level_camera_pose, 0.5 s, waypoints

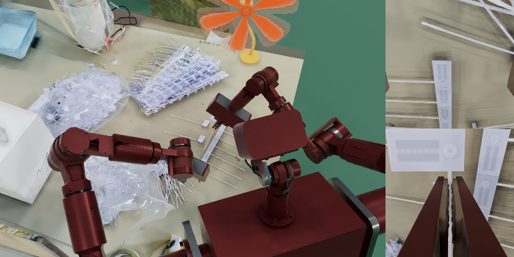R 88 1088 725, -37 92 10, 83 38 -40, 1. L -9 1093 528, 9 98 17, -89 0 46, 74. Camera 1161, 0 84 55, 100 0 0
R522772431463592510583538460001 L498773382509598517411500546074

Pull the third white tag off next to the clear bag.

R514773423455589505552530420000 L493766377505600509411500546074
